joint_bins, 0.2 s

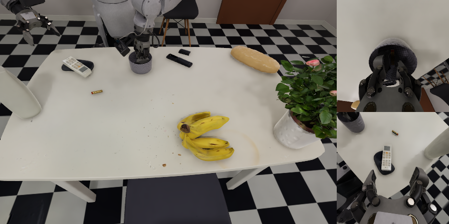R joints -32 15 -23 -130 -43 6 -11, 244 -281 135, 62 48 -62, 65 -76 6, 99. L joints 49 -61 -25 -98 50 -12 -75, 325 72 36, 6 -17 -98, -94 -34 0, 9. Camera 990 -12 541, -56 21 -80, 27 96 6

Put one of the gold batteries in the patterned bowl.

128 128 128 128 128 128 128 211 118 131 141 129 122 135 134 45
